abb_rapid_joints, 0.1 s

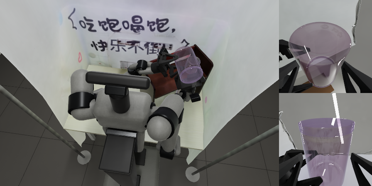R joints 33 13 10 -133 71 -66 -79, 253 -251 511, -3 30 95, 25 -92 29, 89. L joints -7 12 -45 -123 116 39 -2, 285 -205 528, -9 -86 50, -6 50 86, 79. Camera -276 -96 1112, 54 7 -84, 14 -99 0
T_ROB_R: MoveAbsJ [32.8,13.0,9.7,-133.1,71.3,-65.8,-79.2], vmax, fine, tool0;
T_ROB_R: g_MoveTo 88.6;
T_ROB_L: MoveAbsJ [-6.7,11.7,-45.4,-122.8,116.5,39.1,-2.0], vmax, fine, tool0;
T_ROB_L: g_MoveTo 79.3;

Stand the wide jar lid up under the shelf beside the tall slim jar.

T_ROB_R: MoveAbsJ [32.2,13.9,10.9,-133.4,70.8,-65.3,-78.7], vmax, fine, tool0;
T_ROB_R: g_MoveTo 90.0;
T_ROB_L: MoveAbsJ [-6.8,11.7,-45.4,-122.8,116.4,39.1,-2.0], vmax, fine, tool0;
T_ROB_L: g_MoveTo 64.4;
